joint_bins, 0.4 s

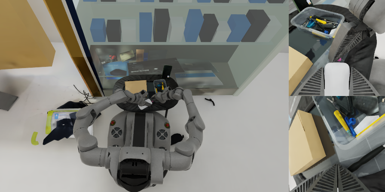R joints -38 -34 -45 -55 131 -56 -37, 626 -88 16, 26 58 -77, -30 -71 -64, 0. L joints 29 33 71 -92 -59 51 -3, 593 -60 25, 35 -51 -79, -82 -57 0, 63. Camera -157 -29 1326, 53 0 -85, 5 -100 2

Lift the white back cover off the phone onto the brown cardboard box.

128 128 128 127 128 128 128 0 136 139 126 117 131 113 128 110
